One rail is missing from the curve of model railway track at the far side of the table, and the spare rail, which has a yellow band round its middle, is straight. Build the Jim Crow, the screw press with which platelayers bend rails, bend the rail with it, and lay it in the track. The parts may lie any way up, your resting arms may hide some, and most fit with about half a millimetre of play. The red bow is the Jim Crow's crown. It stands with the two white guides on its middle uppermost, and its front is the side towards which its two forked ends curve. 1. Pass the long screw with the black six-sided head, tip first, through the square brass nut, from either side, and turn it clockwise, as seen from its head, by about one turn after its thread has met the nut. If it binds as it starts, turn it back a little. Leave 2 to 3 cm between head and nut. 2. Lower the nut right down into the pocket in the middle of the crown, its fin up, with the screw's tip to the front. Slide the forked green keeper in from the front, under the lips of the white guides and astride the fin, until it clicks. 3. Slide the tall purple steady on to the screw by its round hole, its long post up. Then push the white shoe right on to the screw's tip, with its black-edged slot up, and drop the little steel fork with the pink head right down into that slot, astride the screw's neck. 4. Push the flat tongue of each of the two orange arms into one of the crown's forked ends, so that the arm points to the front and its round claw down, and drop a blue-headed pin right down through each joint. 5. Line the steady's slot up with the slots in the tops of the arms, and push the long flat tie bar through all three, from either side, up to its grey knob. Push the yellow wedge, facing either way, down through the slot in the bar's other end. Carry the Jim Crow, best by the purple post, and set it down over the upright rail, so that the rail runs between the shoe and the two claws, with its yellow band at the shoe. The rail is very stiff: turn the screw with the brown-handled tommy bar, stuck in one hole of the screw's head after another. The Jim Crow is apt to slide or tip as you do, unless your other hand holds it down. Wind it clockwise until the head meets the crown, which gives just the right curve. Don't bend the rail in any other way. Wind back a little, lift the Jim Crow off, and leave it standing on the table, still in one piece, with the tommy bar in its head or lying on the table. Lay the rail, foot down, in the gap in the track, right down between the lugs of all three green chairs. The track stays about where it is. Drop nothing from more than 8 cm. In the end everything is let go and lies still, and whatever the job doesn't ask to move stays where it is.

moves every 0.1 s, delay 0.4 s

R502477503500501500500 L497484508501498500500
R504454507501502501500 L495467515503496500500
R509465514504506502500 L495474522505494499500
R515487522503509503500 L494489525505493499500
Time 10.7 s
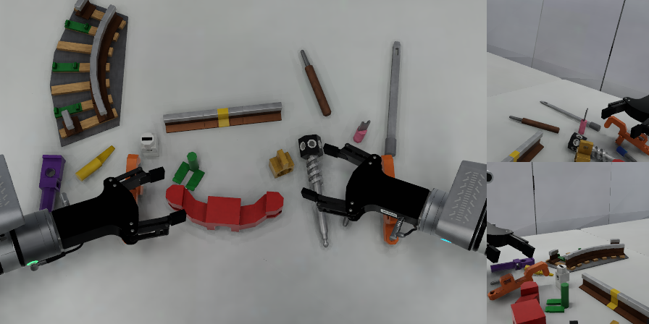C569 R523675314415527544546499589063e574617243 L477670305589526538543479412064e434618244

R520492529502510503500 L491494529505492500500
R512493520502506502500e509497503 L493495520504495500500
R512494521503506502500e509497504 L494496520503495499500
R520496527502510503500 L491496526504493499500
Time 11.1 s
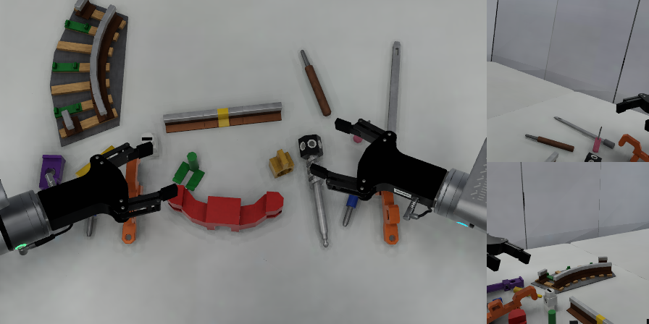C569 R526662319417524550551499586063e571620237 L475662312586524545549482415064e437618243

R522494532503511503500 L489495530505492500500
R512495520502506502500 L493496520504495500500
R513495521502506503500 L493495520504495500500
R518494528503509504500 L490495526504493500500
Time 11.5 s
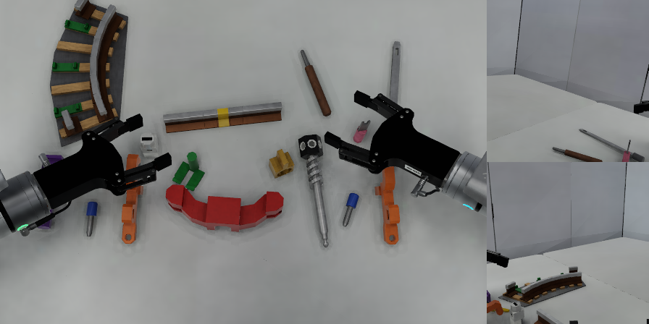C569 R532660329422520560561499579063e573619239 L472660322582521554557486419064e437618245

R520493533503511504500 L489494530505492499500
R513494522502507502500 L493496520503495499500e493498503
R513495521502506502500 L493496520503495500500
R518495527503509503500 L488496526505492500500
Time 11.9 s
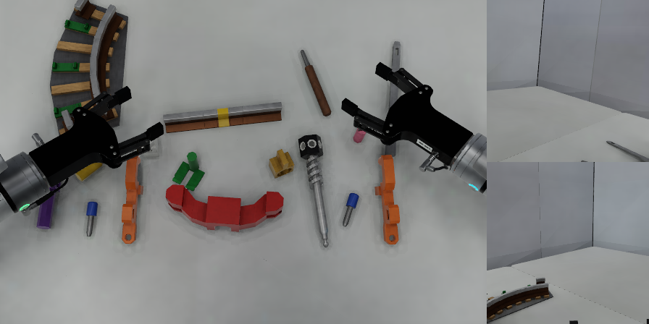C569 R538659339429514569570499572063e575617244 L468659331576517562564491424064e436617248

R518492530502509504500 L490495527504492499500
R514492523502506503500 L493495521503495499500
R507496511502502501500 L493495518503496500500
R503499504 L492495517503495500500
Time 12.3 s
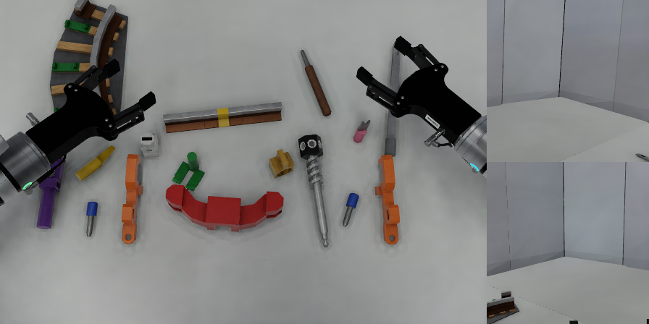C569 R545657349438509578578499562063e577613251 L465657341570513570571495430064e433615250

R501500502 L493495516503496500500
R502500502 L496497512502497499500
R501500502 L494496511501497500500
L495497509501498500500
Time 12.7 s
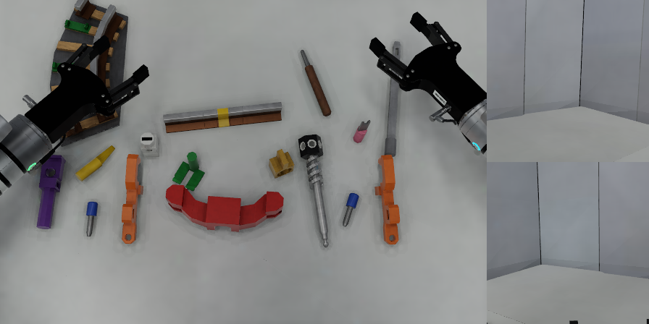C569 R549655356444507583583501556063e580608257 L462656349564509576576498436064e430612255

L497498508502498500500
L497498508
L497498508502499499500
L496498508
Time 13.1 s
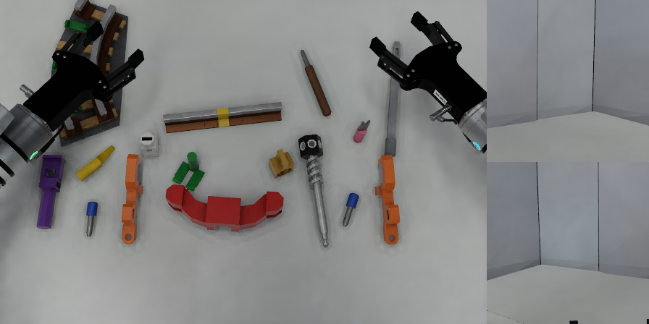C569 R549655356444507583583501556063e580608258 L460655353561508579579499439064e426609258

L498499504
L499499502
L499499502
hold
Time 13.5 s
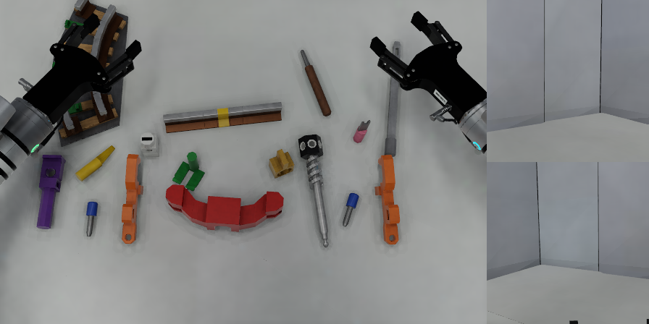C569 R549655356444507583583500556063e580608258 L459655356558507581581500441064e426608259

hold
R500500500500500500500 L499498502500500500500e499499501
L498495505501499499500e498497502
L497490509503497499500e496495505
L496486512504495499500e494492507
L493483516504494498500e491489510
L491481518503493498500e488485512
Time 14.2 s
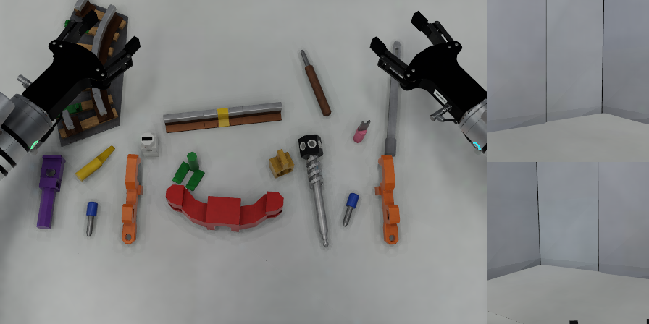C569 R549655356444507583583500556063e580608258 L459654357558507581581500442064e426608260

L489481519503492498500e485480514
L486480520502490498500e488481513
L486484519500489499500e488479514
L488487517498491498500e489478514
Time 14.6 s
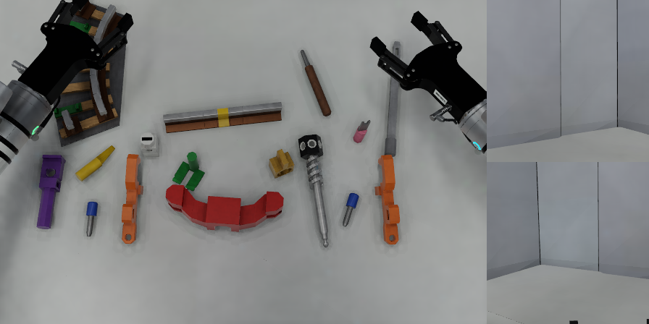C569 R549655356444507583583500556063e580608258 L457648363551501586586501449064e424605262

L487489515497490500500e490478513
L491495510494491501500e489475512
L494498505492492501500e489475511
L494501502492493502500e491475510
